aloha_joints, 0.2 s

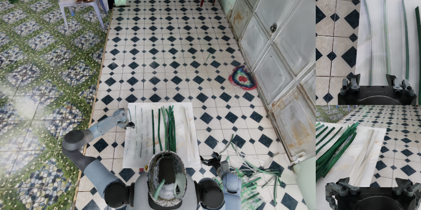R joints -113 76 71 135 19 -33 -38, 293 -333 126, 77 21 -60, 25 -97 -2, 103. L joints 146 43 -92 -86 -148 36 -41, 541 237 49, 16 -11 -98, 4 -99 12, 61. Camera -99 38 1385, 54 -2 -84, -3 -100 1
[2.545, 0.748, -1.605, -1.503, -2.589, 0.631, -0.717, 0.59, -1.970, 1.335, 1.239, 2.350, 0.339, -0.575, -0.657, 1.00]

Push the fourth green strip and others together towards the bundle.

[2.523, 0.746, -1.565, -1.476, -2.589, 0.662, -0.680, 0.60, -1.970, 1.335, 1.239, 2.350, 0.339, -0.575, -0.657, 1.00]
